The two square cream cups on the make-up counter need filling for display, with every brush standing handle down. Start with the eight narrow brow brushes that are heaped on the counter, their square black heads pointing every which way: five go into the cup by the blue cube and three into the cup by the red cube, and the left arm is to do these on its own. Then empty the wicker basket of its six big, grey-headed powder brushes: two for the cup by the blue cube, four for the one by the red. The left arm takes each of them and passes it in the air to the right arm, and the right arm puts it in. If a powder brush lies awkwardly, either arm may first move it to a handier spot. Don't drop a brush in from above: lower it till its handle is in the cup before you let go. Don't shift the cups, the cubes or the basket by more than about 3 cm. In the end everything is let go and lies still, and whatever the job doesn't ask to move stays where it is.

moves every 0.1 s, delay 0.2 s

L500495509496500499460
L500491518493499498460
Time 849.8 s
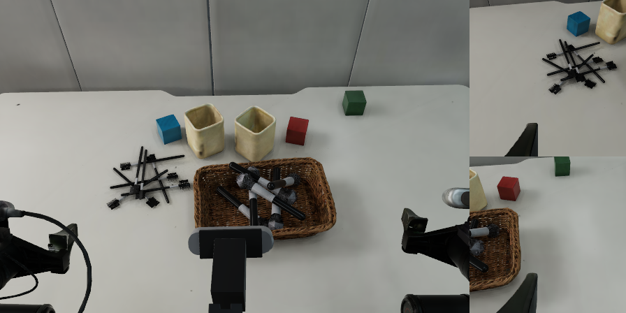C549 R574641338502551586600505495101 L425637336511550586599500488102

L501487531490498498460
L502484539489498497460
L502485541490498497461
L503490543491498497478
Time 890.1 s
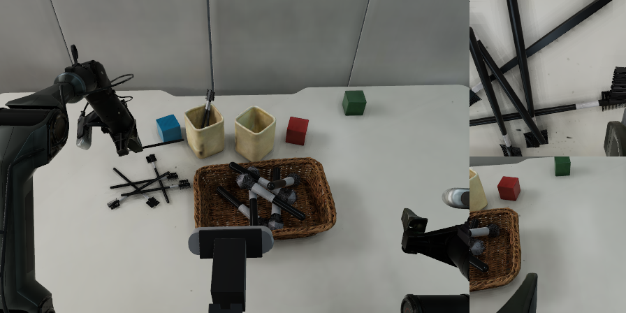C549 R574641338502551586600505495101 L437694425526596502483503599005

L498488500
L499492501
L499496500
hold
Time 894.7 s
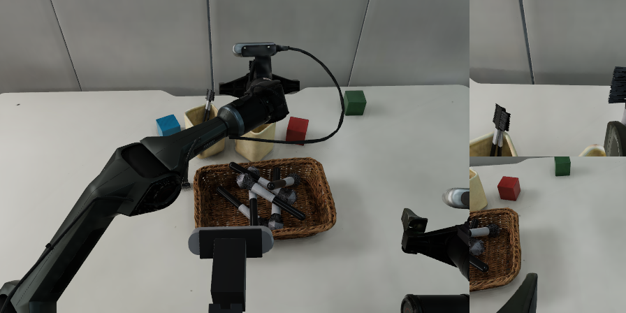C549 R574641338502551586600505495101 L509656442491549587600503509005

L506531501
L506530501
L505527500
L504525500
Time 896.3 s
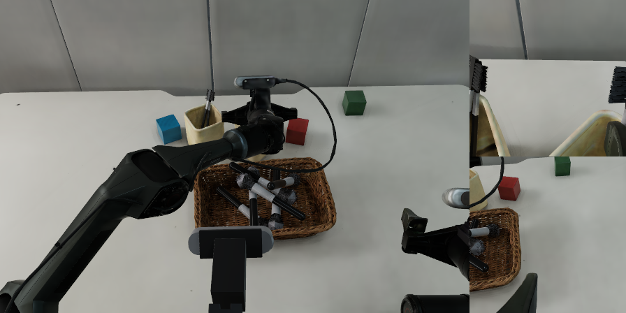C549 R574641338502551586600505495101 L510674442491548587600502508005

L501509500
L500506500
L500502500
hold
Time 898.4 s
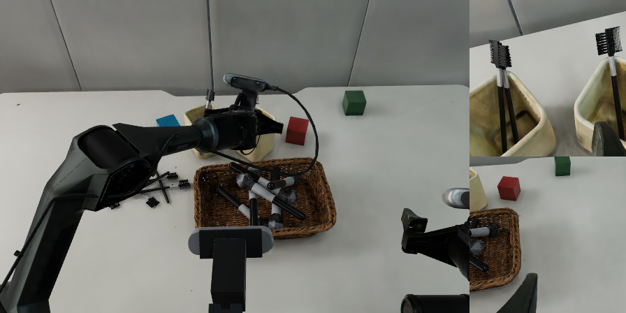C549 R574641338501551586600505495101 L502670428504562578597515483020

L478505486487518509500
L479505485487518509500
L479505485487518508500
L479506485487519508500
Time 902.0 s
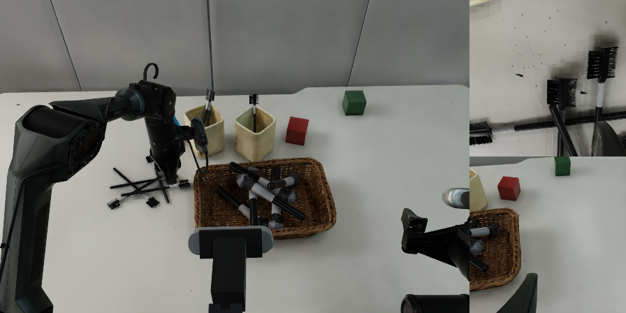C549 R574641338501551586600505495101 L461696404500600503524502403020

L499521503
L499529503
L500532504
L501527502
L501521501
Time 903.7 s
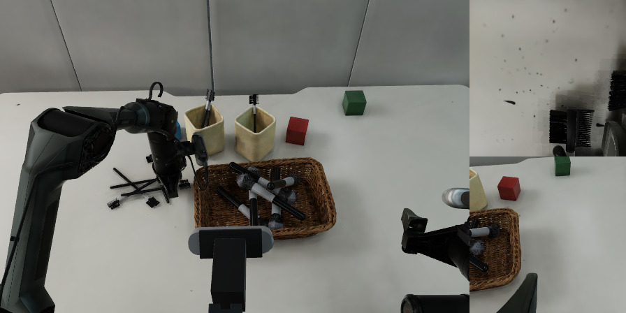C549 R574641338501551586600505495101 L461708405500600502524502403006

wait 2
L500495500
L500490500
L500483500
L500475501
L500464500
L501456501
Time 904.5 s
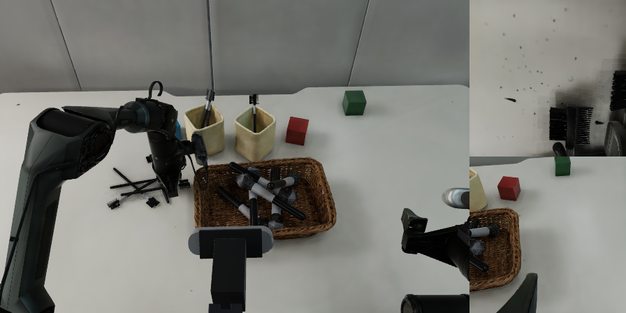C549 R574641338501551586600505495101 L460707405500600502524502403004

L501454501
L501456501
L500470500
L500482500
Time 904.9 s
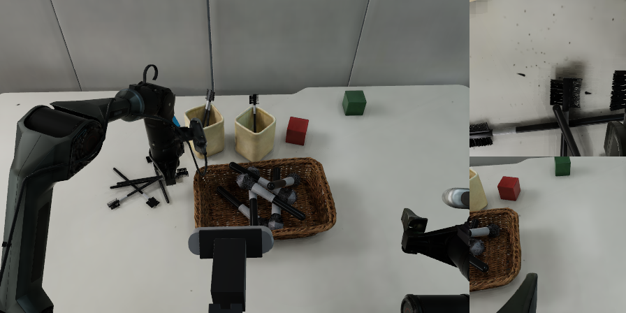C549 R574641338501551586600505495101 L460696405500600502525502403004

L500490500
L500492501
L501492501
L501492501
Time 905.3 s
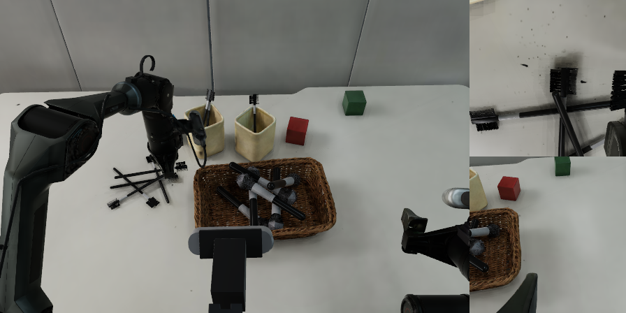C549 R574641338501551586600505495101 L460691405500600502525502403004

L501493501
L500495501
L500498501
hold
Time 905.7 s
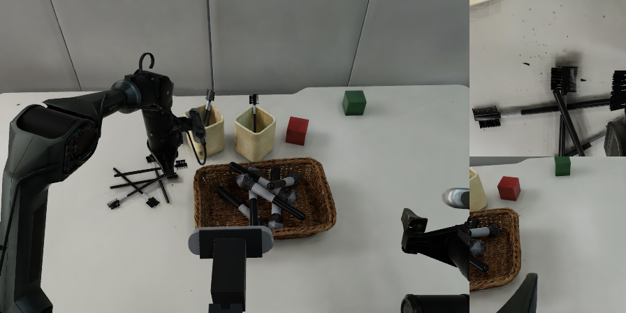C549 R574641338501551586600505495101 L460690405500600502525502403004

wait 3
L504497502502499497497
L508494505504497494497
L515489510508495489497
L519486513510493485497
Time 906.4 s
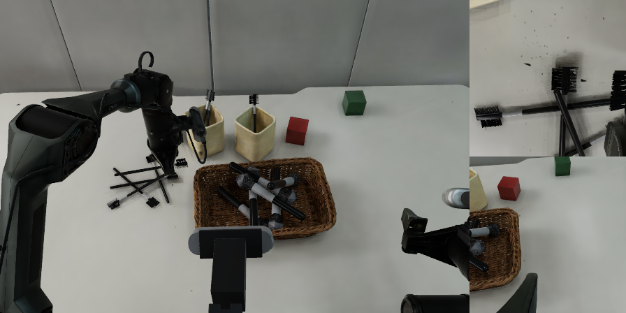C549 R574641338501551586600505495101 L461689405501600503525502403004

L522483516512491482497
L524481518513490481497
L526479520514489481497
L527478521514489481497
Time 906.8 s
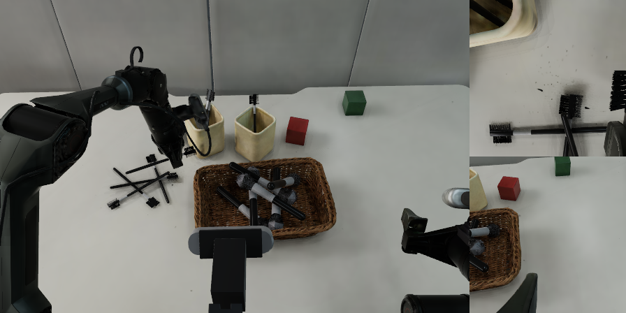C549 R574641338501551586600505495101 L467683409516598513534507406004

L527477521514488481497
L527476521514488481497
L528475522514487481497
L530474522514487481497
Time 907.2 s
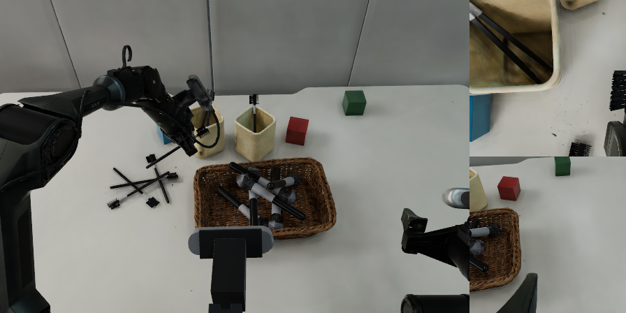C549 R574641338501551586600505495101 L475676416533589530548512413004

L531474521514487481497
L531473521514486481497
L531472521514486482497
L531471522513486483497
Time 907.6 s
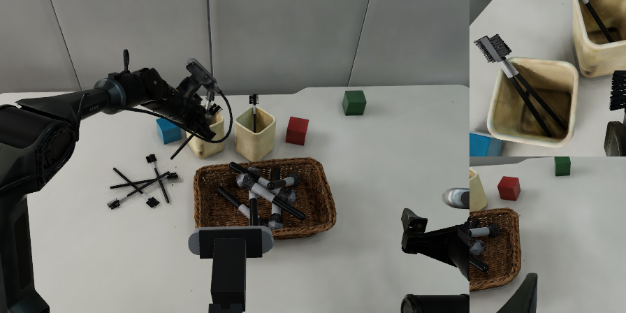C549 R574641338501551586600505495101 L484667423544576548563511423004

L530470522513485483497
L530471523513484483497
L530472524512483483497
L530473524512483484497
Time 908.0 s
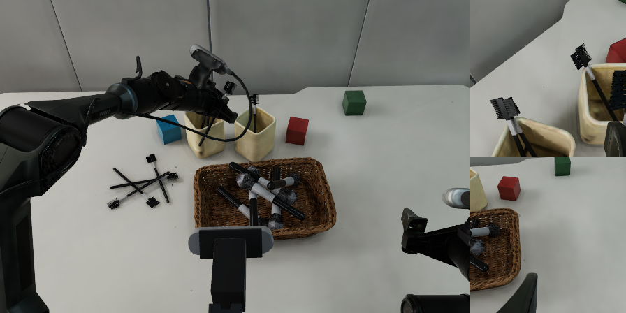C549 R574641338501551586600505495101 L494657430549559565577507436004

L529474523511483484497
L528474523511483483497
L524480521509483484497
L521485519508484485497
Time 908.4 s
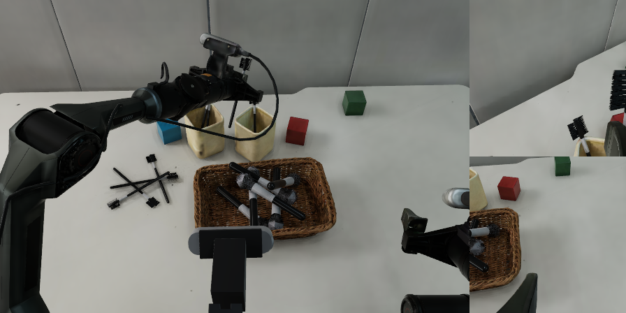C549 R574641338501551586600505495101 L504647437545541579587499451004

L514502513505488490497
L508517507503492494497
L503531504502496498497
L502539502
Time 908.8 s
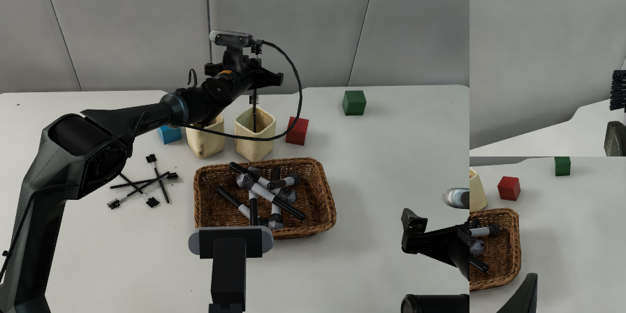C549 R574641338501551586600505495101 L510643443538528588593488464004

L502545501
L502547500
L501534500
L501529499
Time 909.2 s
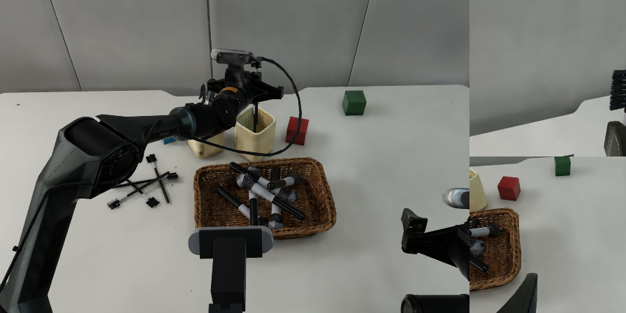C549 R574641338501551586600505495101 L510654444536527589593486466004

L500526500
L500526500
L500523499
L500521499
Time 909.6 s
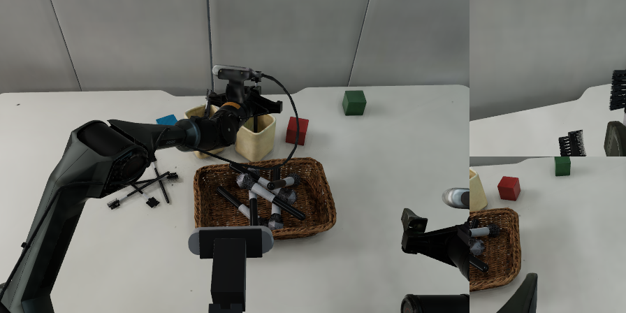C549 R574641338501551586600505495101 L511663444536528589593486467004

L500517500
L500515500
L500514500
L500513499
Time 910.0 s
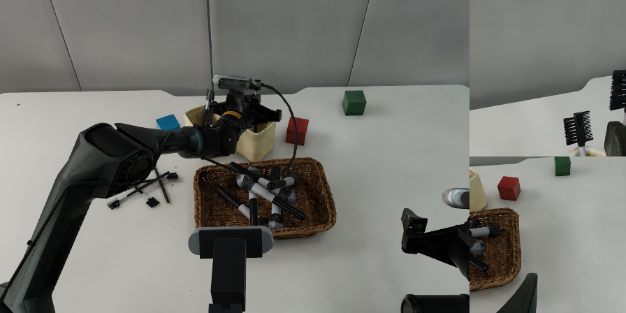C549 R574641338501551586600505495101 L511669444536528589593486467004

L499512500
L500513500
L500511499
L499509499
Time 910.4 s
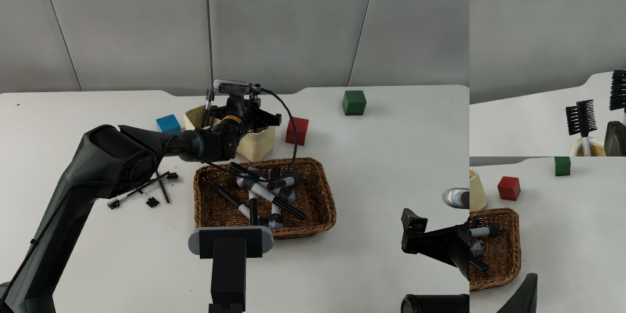C549 R574641338501551586600505495101 L511672444536528589593486467004

L499509499
L499509499
L499509499
L499508499
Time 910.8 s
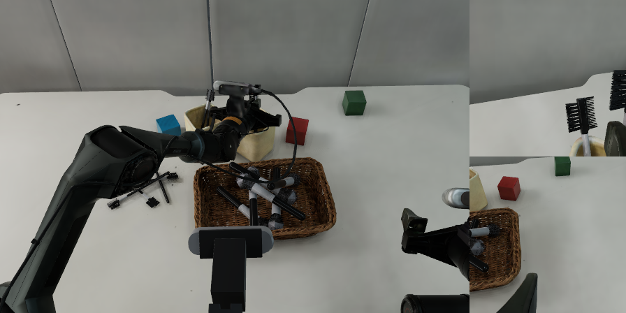C549 R574641338501551586600505495101 L511672444536527589593486467005

L499507499
L499507499
L500506499
hold
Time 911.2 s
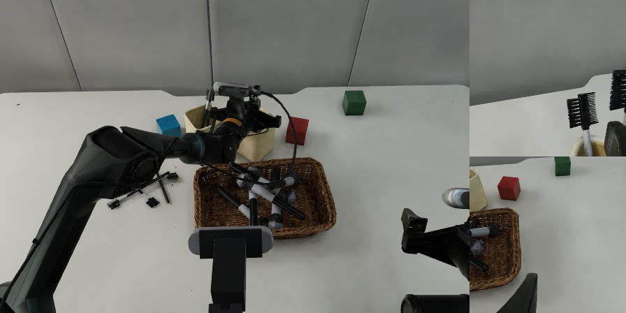C549 R574641338501551586600505495101 L511673444536526590593487467005

L500495501
L501494501
L501494501
L500494501
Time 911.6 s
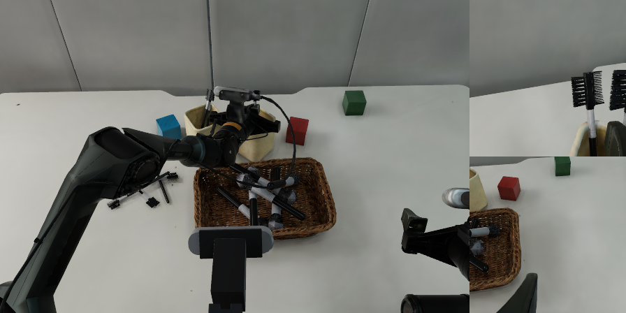C549 R574641338501551586600505495101 L510676443535528589594488467005

L500495500
L500495500
L501495500
L500496500
L500497500
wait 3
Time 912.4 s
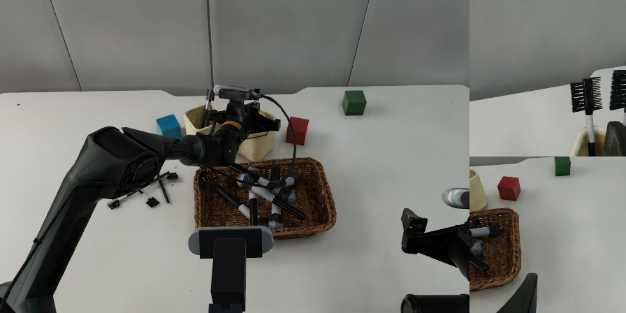C549 R574641338501551586600505495101 L510675443535527590593488467005

hold
L500501500500500500529
L500500499500500500529
L500500499500500500520
hold
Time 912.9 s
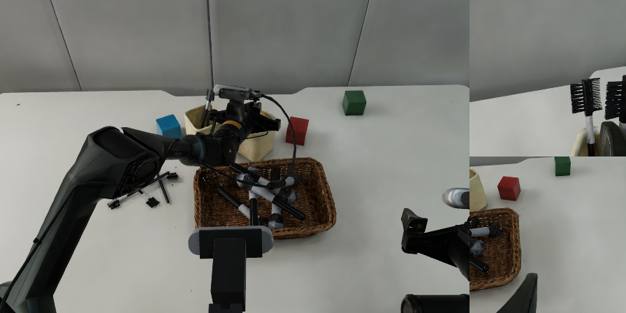C549 R574641338501551586600505495101 L510674443535527590593488467021

L497493491
L493486484
L486483475498501503494
L481483470496502505494
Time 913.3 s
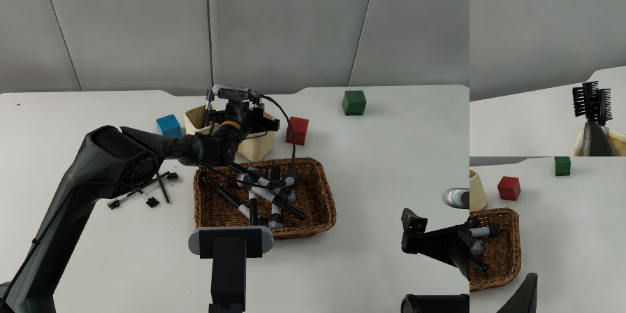C549 R574641338501551586600505495101 L509674442535527590594489467032

L482488474496503506500
L477501476493504510500
L472513478490505514500
L472518481490505514500
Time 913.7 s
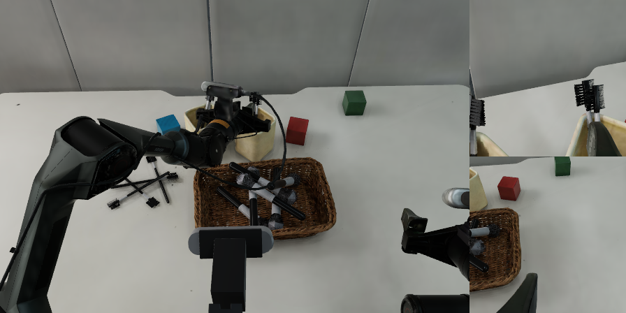C549 R574641338501551586600505495101 L503667434535530589594491466027

L468520482489505515500
L466520481489506515500
L469519481489506515500
L467520481489506514500
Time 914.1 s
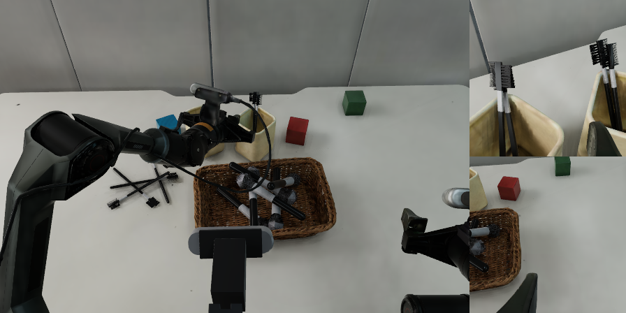C549 R574641338501551586600505495101 L494670427535544583592501461027

L465521480488506515500
L466520480488506514500
L465521479488507514500
L464521479487507513500
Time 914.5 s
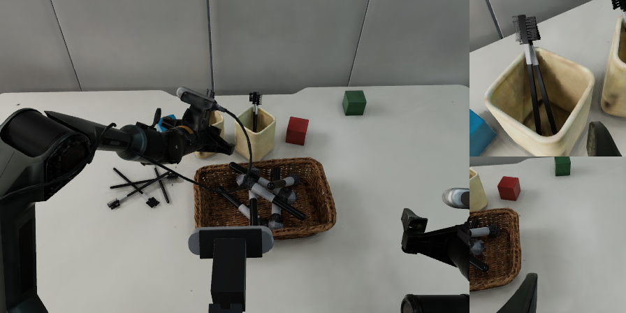C549 R574641338501551586600505495101 L484675422532557576589510455027

L464521479487507513500
L463521479486507513500
L462521478486507512500
L463521478486507512500
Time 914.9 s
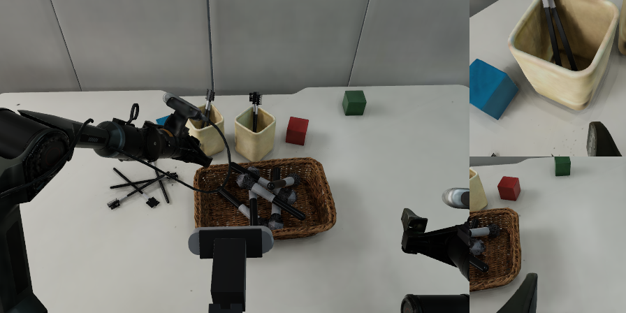C549 R574641338501551586600505495101 L473680416528570566583516447027

L462521478485507511500
L462521478484507510500
L465519479484506509500
L464519479483508509500
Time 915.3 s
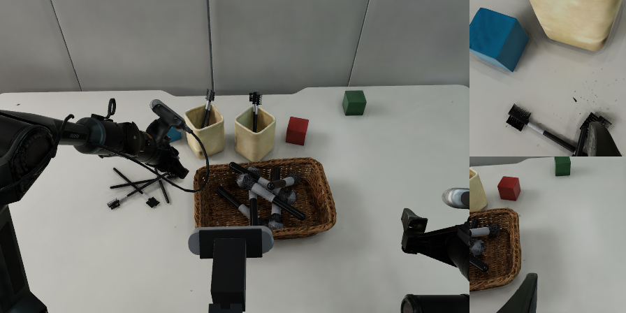C549 R574641338501551586600505495101 L461685410523581554576520438027

L462518479483509509500
L466515483485509508500
L470514485485508507500
L474514487486508506500
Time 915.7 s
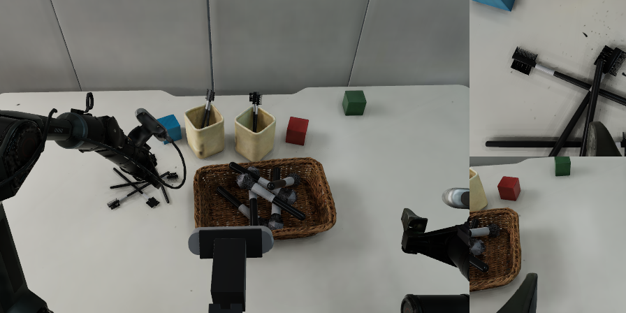C549 R574641338501551586600505495101 L449690404518590539570516430027

L476514487486507505500
L480513487487506504500
L486511490490504502500
L489510491491504501500
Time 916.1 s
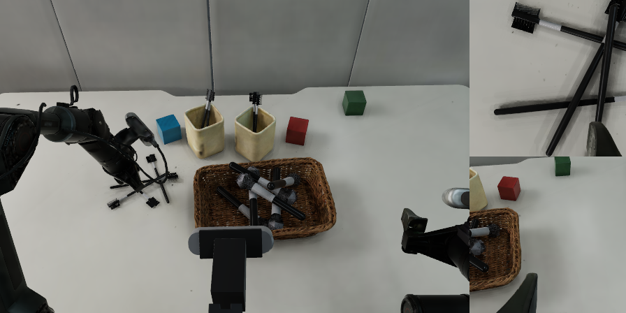C549 R574641338501551586600505495101 L440692401515595527564512424027

L490509492492504501500
L491508491492504501500
L491508491492503501500
L492508491492503501500
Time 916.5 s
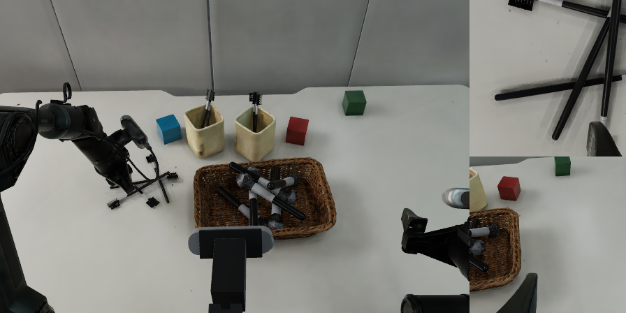C549 R574641338501551586600505495101 L436693400514597522560509421027

L491509492492503501500
L493508493493503501500
L496507494494502500500
L498506494495501500500
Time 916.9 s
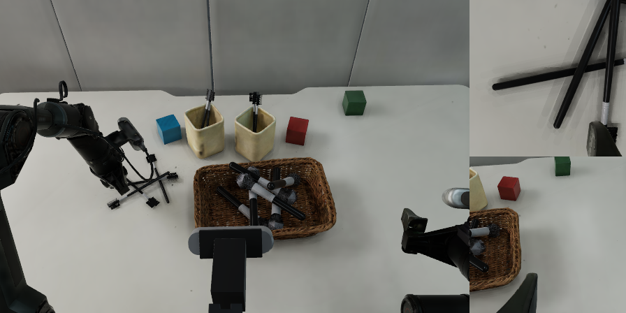C549 R574641338501551586600505495101 L434694399513598517558506419027

L499505495496500500500
L500505495496500499500
L500505495496500499500
L500504496496500499500
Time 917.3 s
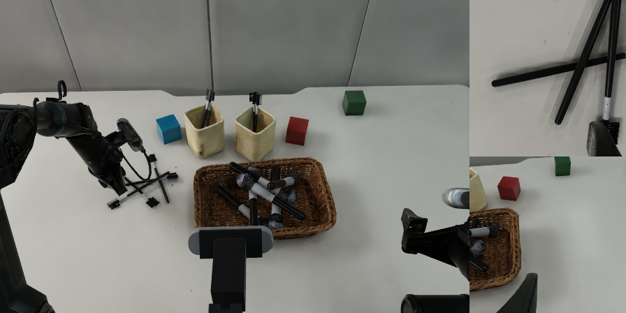C549 R574641338501551586600505495101 L433695399513598515557505418027

L500503497
L501501499
hold
hold
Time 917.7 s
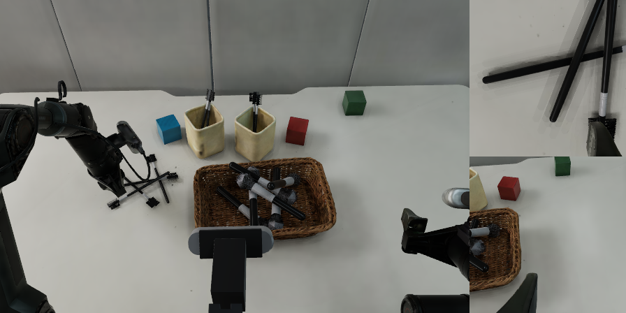C549 R574641338501551586600505495101 L432696397513598512557502418027

hold
hold
hold
L503507502
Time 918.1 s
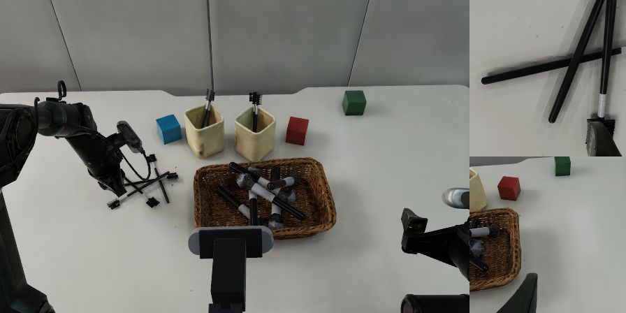C549 R574641338501551586600505495101 L433696397514598512557502418027

L505514504
L506521505
L507524507
L508522508503500501500
L507520507503501501500
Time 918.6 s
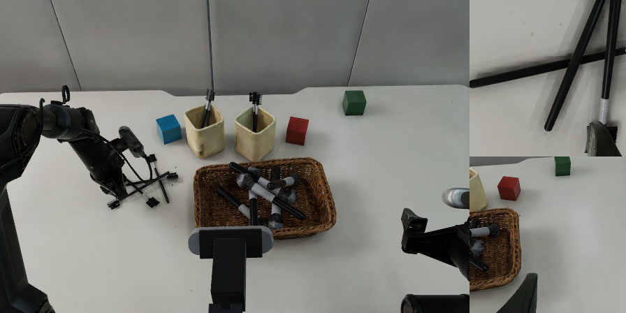C549 R574641338501551586600505495101 L433701397514599509558499418027

L506515506503501500500
L504511504
L504506503
L503503502
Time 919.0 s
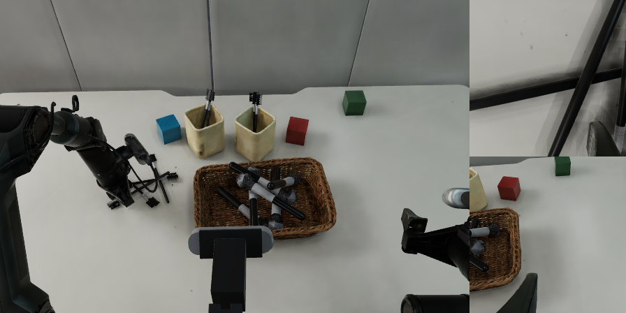C549 R574641338501551586600505495101 L434707398513599510558500418027

L502502502
L502502502
L502502502
L502502501
L502502500
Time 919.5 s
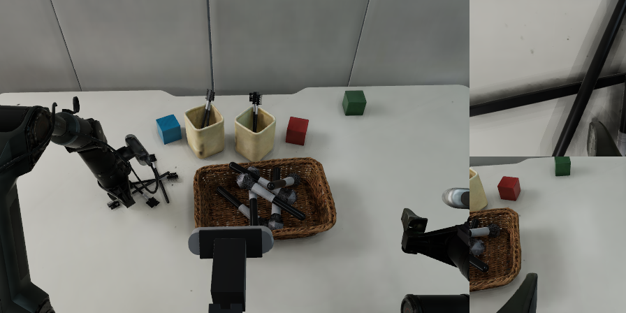C549 R574641338501551586600505495101 L435708399514598511558501418026

L501502498
L501502498499500500474
L501501498500500500474
L501502496499500500488
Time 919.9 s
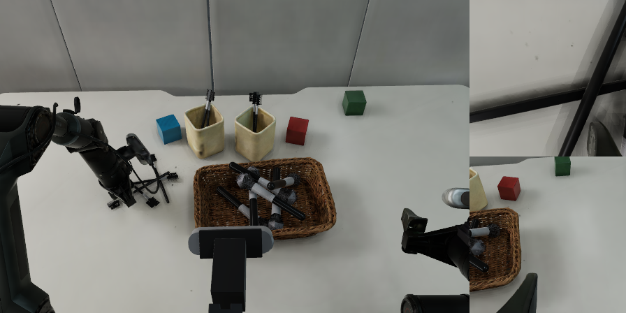C549 R574641338501551586600505495101 L435708400514598513557503418020

L500502495
L500502495
L500502495
L500497495
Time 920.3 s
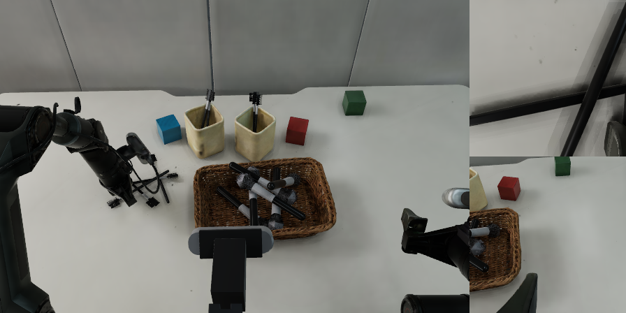C549 R574641338501551586600505495101 L435708400514598513558503418005

L500493495
L500485495
L499477496
L499464498
L498456500
L498454502
L498455503
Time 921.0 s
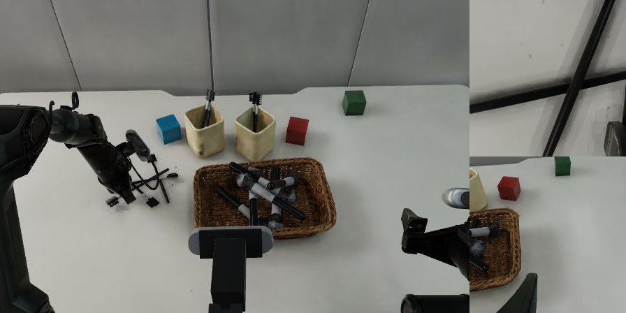C549 R574641338501551586600505495101 L436703398514598511557501418005

L498468503
L498479503
L498487503
L498489504
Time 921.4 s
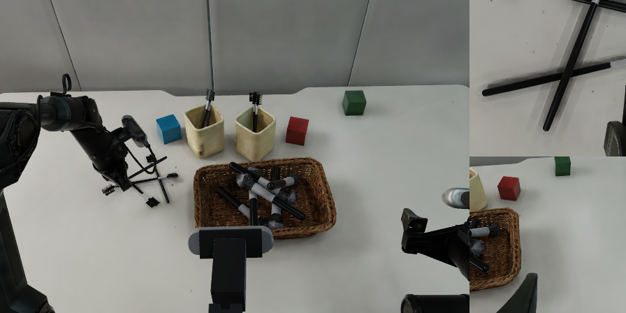C549 R574641338501551586600505495101 L436693398514598511557501418005

L498489504
L498489505
L498491504
L499494502
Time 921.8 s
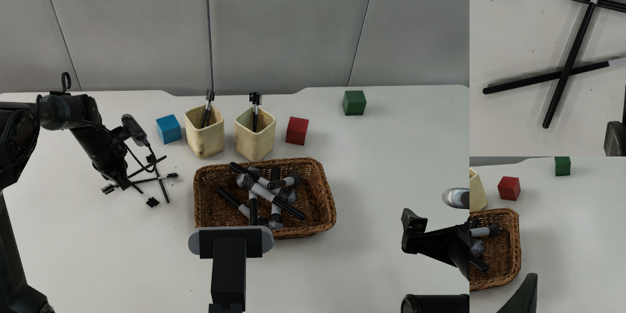C549 R574641338501551586600505495101 L436692399514598511557501418005

L499498501
hold
hold
hold
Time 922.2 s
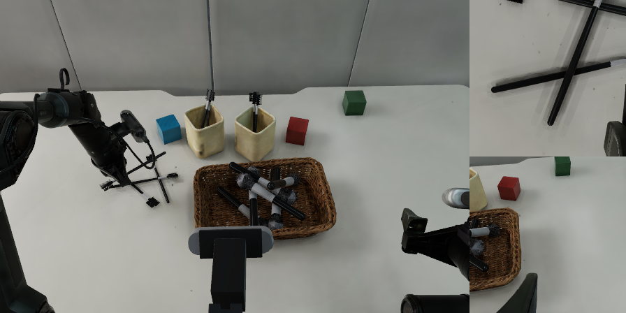C549 R574641338501551586600505495101 L436690399514598512557502418005

hold
L503498502501503503497
L508495504502505505497
L516490508504510509497
L521487511505514511497
L524485513507516513497
L525485514507518515497
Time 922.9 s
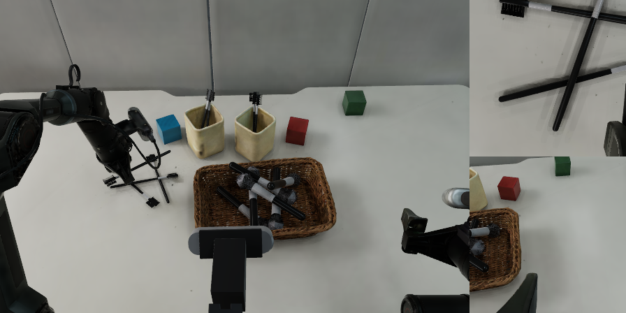C549 R574641338501551586600505495101 L439688401509599515551508414005

L526485514507518515497
L527486514507518516497
L526488513506518516497
L526488513506518516497
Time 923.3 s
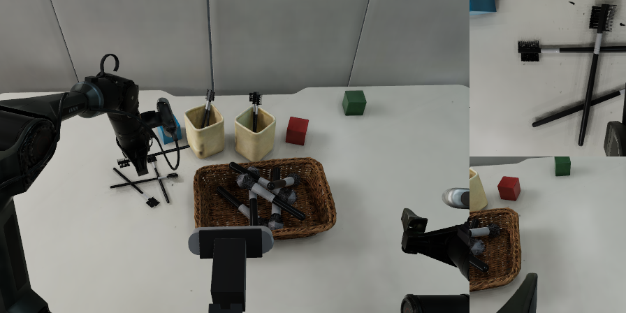C549 R574641338501551586600505495101 L447681406497597523530523408005

L526488514506518516497
L526488514506518517497
L526488514506518517497
L526487514507519517497
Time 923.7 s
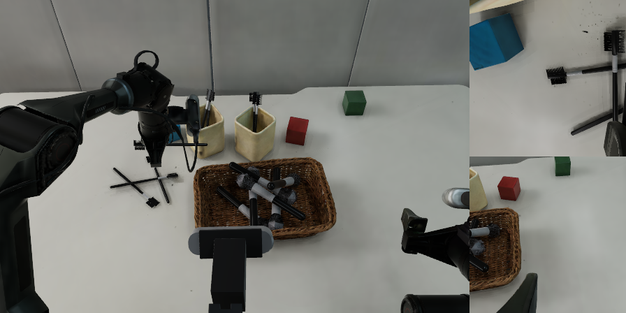C549 R574641338501551586600505495101 L456676411487594533506534406005

L526487515507519517497
L526487515507520517497
L526487515506520518497
L527487515506520518497
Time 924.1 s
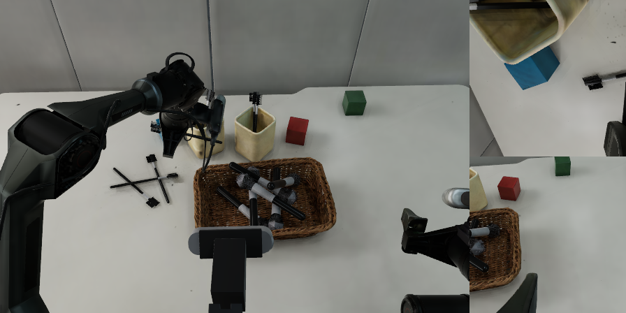C549 R574641338501551586600505495101 L465670416479587544482541411005

L527487515506519518497
L527487515507519518497
L527487515507519518497
L527487515507520518497
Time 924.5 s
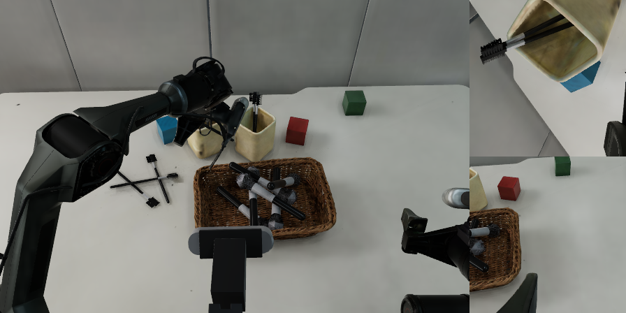C549 R574641338501551586600505495101 L474665421475579556456543421005

L528486515507520518497
L528486515507520518497
L529486515507520518497
L529486515507519518497
